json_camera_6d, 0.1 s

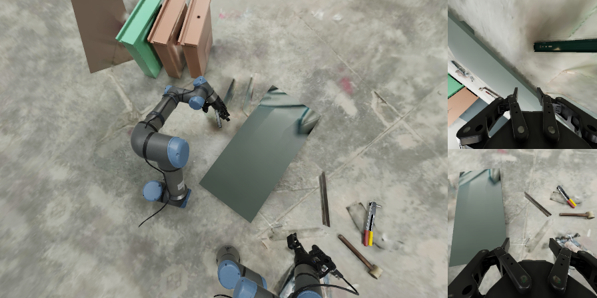R 336 400 747, 35 -12 93, 70 70 -17, 87. L 29 -214 1183, 55 54 64, 1 -76 65, 46. Camera 1230, 0 -20 -98
{"right": {"position": [0.336, 0.400, 0.747], "rotation": [0.628, -0.706, -0.326, 0.695, 0.698, -0.172], "gripper": 0.087}, "left": {"position": [0.029, -0.214, 1.183], "rotation": [-0.837, 0.351, 0.419, 0.005, -0.762, 0.648], "gripper": 0.046}}

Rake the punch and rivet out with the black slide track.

{"right": {"position": [0.336, 0.400, 0.747], "rotation": [0.628, -0.706, -0.326, 0.695, 0.698, -0.172], "gripper": 0.087}, "left": {"position": [0.029, -0.215, 1.182], "rotation": [-0.736, 0.674, 0.061, -0.397, -0.503, 0.768], "gripper": 0.046}}
